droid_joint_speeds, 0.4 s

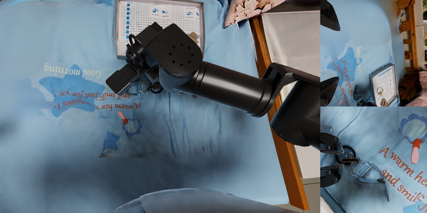R joints -44 -12 74 -87 53 28 91, 399 5 82, 5 -7 -100, 78 63 0, 19. L joints 32 7 60 -140 2 45 -78, 268 431 280, 75 -35 -57, -40 -92 4, 92. Camera 157 41 680, 24 -9 -97, -7 -99 8

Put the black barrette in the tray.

[0.05, 0.06, 0.04, 0.20, -0.02, -0.05, -0.19, 0.80, 0.00, 0.00, 0.00, 0.00, 0.00, 0.00, 0.00, 0.00]
